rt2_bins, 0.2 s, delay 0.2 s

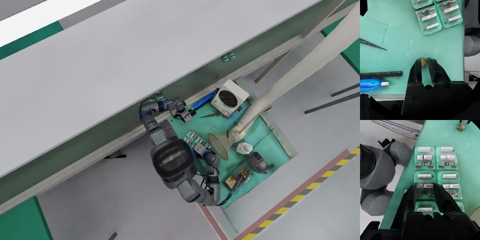R 152 -8 15, -23 60 -77, 94 34 -1, 33. L 191 177 26, 2 -55 -84, -100 -4 1, 14. Camera 43 7 1073, 11 18 -98, 85 -52 0

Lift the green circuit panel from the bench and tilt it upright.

0 121 130 128 128 128 108 255 128 128 128 128 128 128 216
